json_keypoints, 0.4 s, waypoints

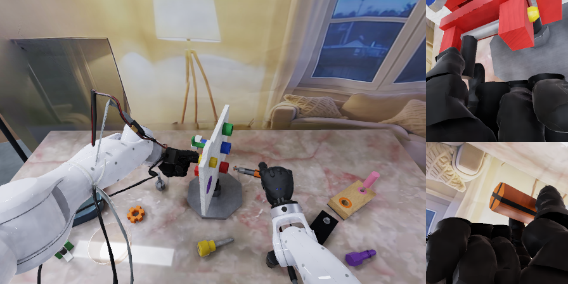R 545 -175 119, 66 34 -67, -75 23 -62, 20, tips -11 -133 178, -12 -169 181, -18 -134 104, -4 -136 98, 14 -135 95. L 621 47 117, 57 -82 -1, -1 0 -100, 13, tips 17 142 191, 14 165 179, 1 131 108, 14 131 99, 30 132 94. Camera 91 -13 720, 71 0 -71, 1 -100 0
{"right": {"points": [466.0, -216.2, 199.0, 560.3, -180.0, 131.2, 530.1, -170.7, 106.1], "thumb": [-10.9, -132.9, 178.4], "index": [-11.9, -168.9, 181.3], "middle": [-17.9, -134.2, 104.3], "ring": [-4.0, -136.1, 98.0], "little": [13.6, -134.6, 95.3]}, "left": {"points": [553.2, 146.0, 118.1, 621.2, 47.2, 100.8, 621.3, 47.1, 133.8], "thumb": [16.6, 141.7, 190.7], "index": [14.3, 165.5, 178.7], "middle": [0.8, 130.7, 108.3], "ring": [13.9, 130.8, 98.7], "little": [30.1, 131.7, 94.1]}}

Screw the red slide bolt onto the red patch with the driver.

{"right": {"points": [465.3, -213.9, 199.9, 552.5, -175.5, 126.2, 537.2, -170.9, 113.4], "thumb": [-11.9, -133.5, 178.2], "index": [-12.5, -169.9, 181.8]}, "left": {"points": [553.3, 143.6, 119.2, 621.3, 44.8, 108.5, 621.4, 44.7, 128.5], "thumb": [16.5, 141.8, 190.7], "index": [14.2, 165.5, 178.7]}}
